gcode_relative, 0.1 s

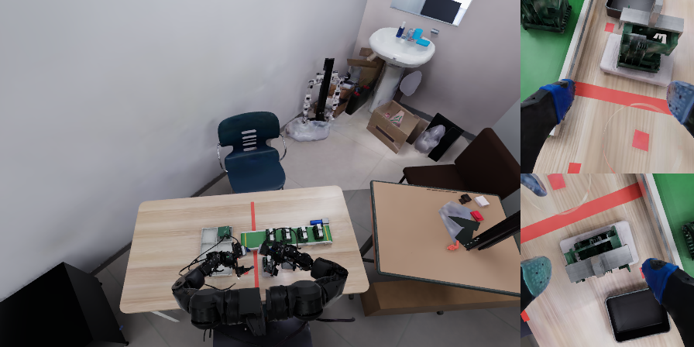R 246 -59 105, 16 42 -89, 93 -36 -1, 75. L 265 26 87, 13 -84 -53, -98 -17 3, 76. Camera -148 -29 1396, 57 -1 -82, -7 -100 -3

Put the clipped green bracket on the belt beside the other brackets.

T1 G91 G1 X-1.0 Y-0.6 Z0.5 A-0.3 B0.2 C-7.2 S75.9
T2 G91 G1 X10.2 Y12.3 Z3.1 A1.0 B0.9 C7.1 S75.9
